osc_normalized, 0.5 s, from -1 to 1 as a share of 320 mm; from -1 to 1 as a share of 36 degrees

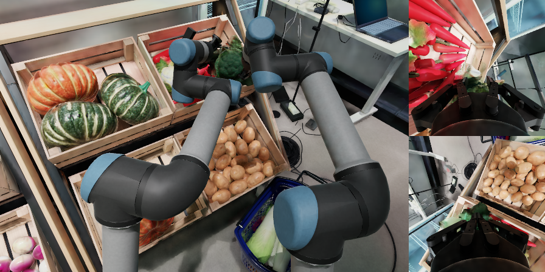R 773 40 932, 57 -2 -82, -67 58 -47, 1. L 851 177 971, 84 -31 -44, 25 -50 83, 49. Camera -70 142 1459, 69 6 -73, 8 -100 0

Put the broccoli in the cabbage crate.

[-0.085, 0.011, 0.005, -0.002, 0.026, 0.034, 1.00, -0.089, 0.017, -0.001, -0.008, 0.029, 0.022, -0.15]
